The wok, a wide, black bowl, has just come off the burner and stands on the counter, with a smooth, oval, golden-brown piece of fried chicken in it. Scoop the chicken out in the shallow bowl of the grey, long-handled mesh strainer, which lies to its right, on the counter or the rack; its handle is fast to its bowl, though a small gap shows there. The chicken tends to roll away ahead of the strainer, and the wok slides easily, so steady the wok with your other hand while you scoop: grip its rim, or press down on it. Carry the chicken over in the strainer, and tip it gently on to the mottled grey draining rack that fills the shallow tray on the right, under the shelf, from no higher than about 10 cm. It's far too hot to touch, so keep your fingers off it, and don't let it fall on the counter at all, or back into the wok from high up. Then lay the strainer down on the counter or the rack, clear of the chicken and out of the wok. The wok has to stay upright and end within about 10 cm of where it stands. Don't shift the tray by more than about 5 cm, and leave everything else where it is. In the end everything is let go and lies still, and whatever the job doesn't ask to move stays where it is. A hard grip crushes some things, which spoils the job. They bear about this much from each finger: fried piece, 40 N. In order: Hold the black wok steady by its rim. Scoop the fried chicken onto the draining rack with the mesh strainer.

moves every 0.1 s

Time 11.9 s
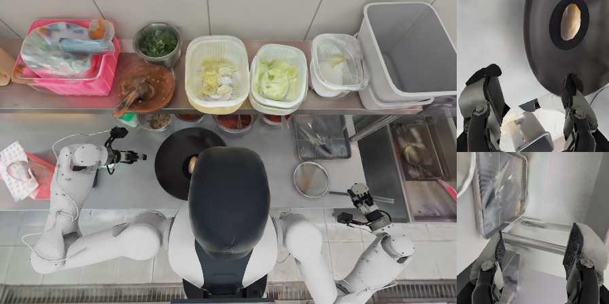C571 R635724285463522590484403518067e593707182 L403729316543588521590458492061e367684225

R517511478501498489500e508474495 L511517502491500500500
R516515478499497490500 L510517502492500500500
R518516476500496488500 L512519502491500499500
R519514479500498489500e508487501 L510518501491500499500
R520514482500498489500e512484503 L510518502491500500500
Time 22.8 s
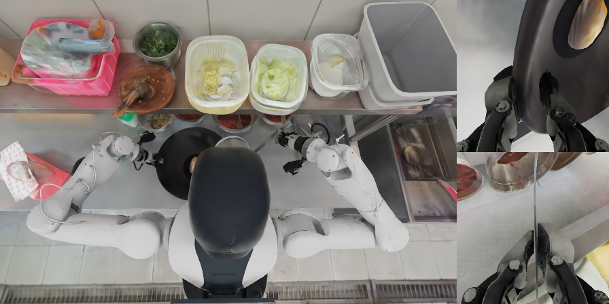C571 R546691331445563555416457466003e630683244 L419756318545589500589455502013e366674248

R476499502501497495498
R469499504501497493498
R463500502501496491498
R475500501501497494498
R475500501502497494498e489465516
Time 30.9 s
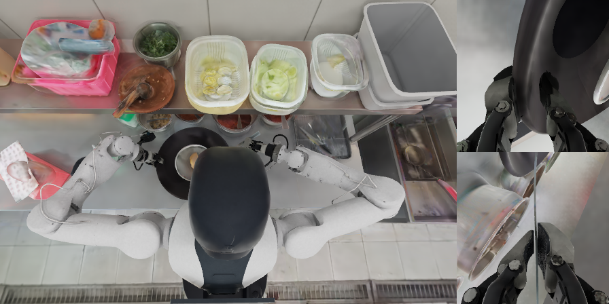C571 R519730337414532539454418466003e623666268 L419756318545589500589455502013e366674248

R502500502e482465516
R504499502e479462516
R505500503e479466514
R505500503
R505499503
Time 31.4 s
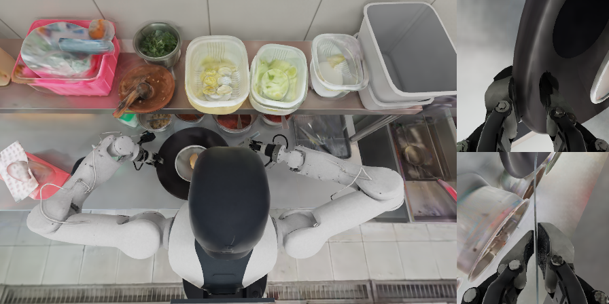C571 R519730337414533539454418466003e618657273 L419756318545589500589455502013e366674248

R504499503
R502499502
R502500501
hold
hold
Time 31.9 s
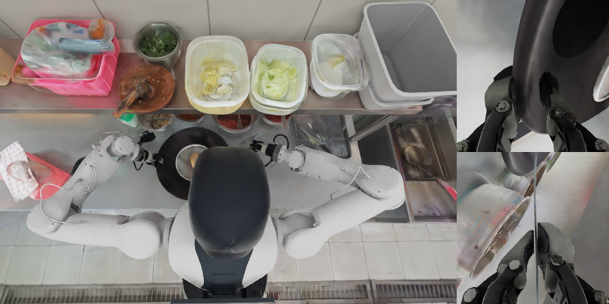C571 R519730338414533539453418466003e616654273 L419756318545589500589455502013e366674248

hold
hold
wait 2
R506486499500501499498 L500500500500500500534
R512472498 L500500500500500500534
R511469498501501499498 L500500500500500500526
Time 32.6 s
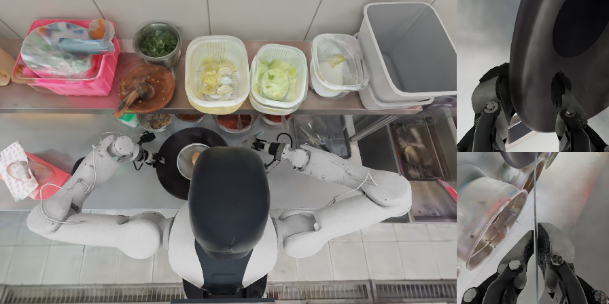C571 R522725337415534540452418467003e617652268 L419756318545590500589455502038e366674248

R520473496502503498498 L494488500500500500508
R529474492501504498498 L488476500
R533477492501505499498 L485475502
R533481493502505499498 L484479502
R526487493501504499498 L487484500
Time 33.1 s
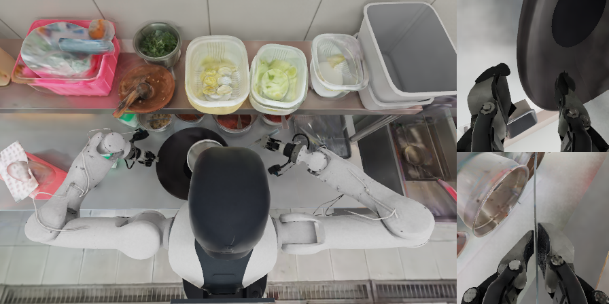C571 R537713334419536547447421470003e620645247 L413746317545590499589455502045e365675243

R527492493500505499498 L488486501
R532496491500505499498 L487485500
R535498490500505499498 L485484500
R535499490500506499498 L484487499
R536500491500506499498 L483489497
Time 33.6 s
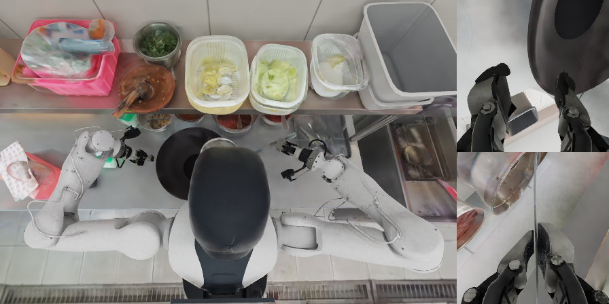C571 R554711330424536554444421474003e615638235 L406740316545590499589455502045e365676240

R536501491499505499498 L482490497
R525501494499504499498 L487493499
R525500495500505499498 L494497500
R530500492500505500498e498502482
R537501491499505499498e500505479
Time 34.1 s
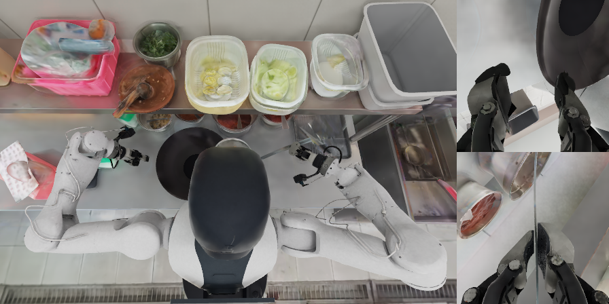C571 R569711326429537559442422479003e612635228 L402738316545589499589455502045e365677238

R525499495500504500498
R525499495501505500498
R530500491500505500498
R537502490499506499498e500507481
R525501494500504500498e504513481
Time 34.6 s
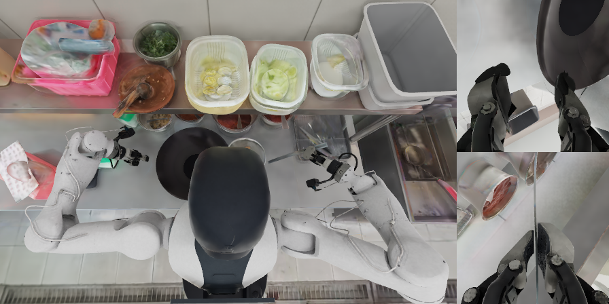C571 R584711322434538565440422484003e611636221 L402737316545589499589455502045e365677238

R524499495501504500498
R530501491500506500498
R537502489499508499498e498508482
R524502492499505499498e502513481
R523499493501505500498
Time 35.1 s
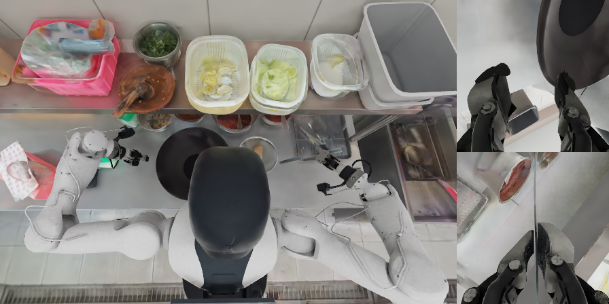C571 R597711318440538571438422489003e610640213 L402737316545589500589455502045e365677238

R528502489500506500498
R535503487500508500498
R524502491500506500498e500514483
R523503490499506500498e500516479
R528501489501507500498
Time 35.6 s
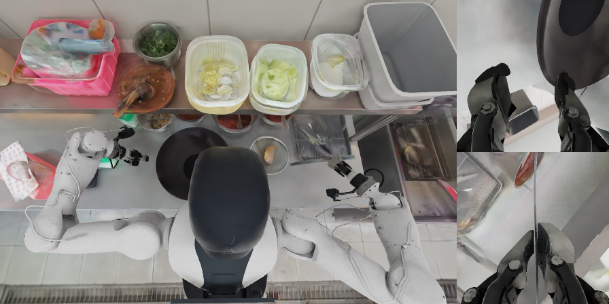C571 R611712312448538577437422496003e610644206 L402737316545589500589455502045e365677238

R535503486500509500498
R523503490500506500498
R523503489499507500498e498513484
R528504486499508500498e497515481
R534502485501510499498
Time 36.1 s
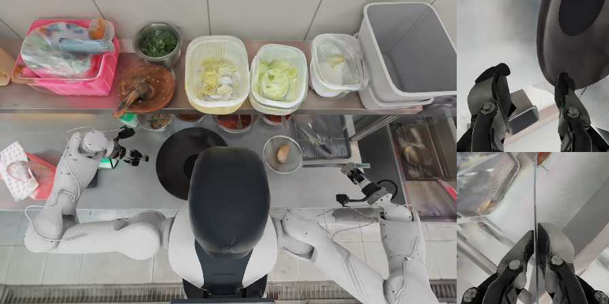C571 R626713306460538583437422505003e608648201 L402737316545589500589455502045e365677238

R523503490500506499498
R523503490500506500498
R529504488500509500498e498511489
R534505486499511499498e497513487
R534503487499511499498
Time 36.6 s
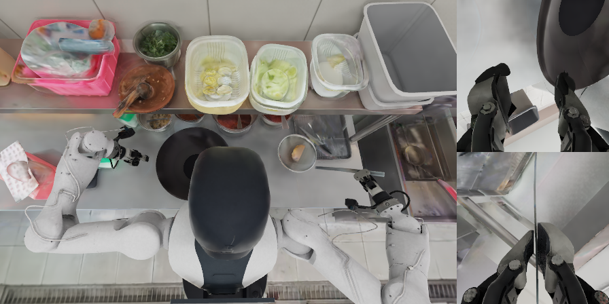C571 R640715300473539588438423515003e607651197 L402737316545589500589455502045e365677238

R535504489499512499498
R529503492499510499498
R529503494498511499498
R535504496497514498498
R524503496498509498498
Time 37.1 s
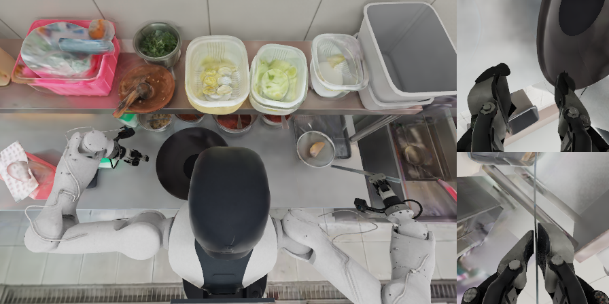C571 R657716297493541591440425530003e606651197 L402737316545589500589455502045e365677238

R519502500497509498498
R525503504496513497498
R521499509494513495498
R514498511493511495498
R505494515492509494498
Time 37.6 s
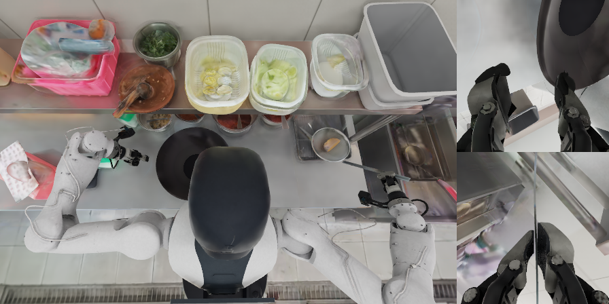C571 R668716301517549585444434549003e606646199 L402737316545589500589455502045e365677238

R501491516490508494498
R492487520489505493498
R488485521488504492498
R483483523488503493498
R482482524488502493498
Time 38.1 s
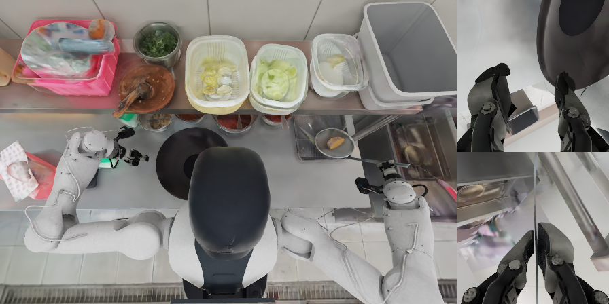C571 R664709310533562571443453567003e602636206 L402737316545589500589455502045e365677238

R481482525488501493498
R482482525488501493498
R483483523490500494498
R486486520492500495498
R490489515493500496498
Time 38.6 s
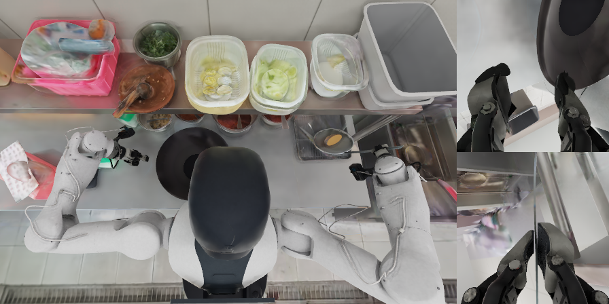C571 R656701321541570559441471575003e600628216 L402737316545589500589455502045e365677238

R495493509495500498498e495490514
R497495507496500498498e495492512
R497495506496501497498
R496494507496501498498
R497495506497500498498
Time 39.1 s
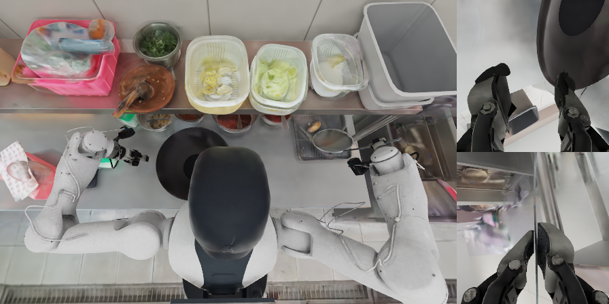C571 R654698325543572554441477577003e598625222 L402737316545589500589455502045e365677238

R498496504
R499497503498501499498
R499497503497501499498
R498498503497500498498
R499498503
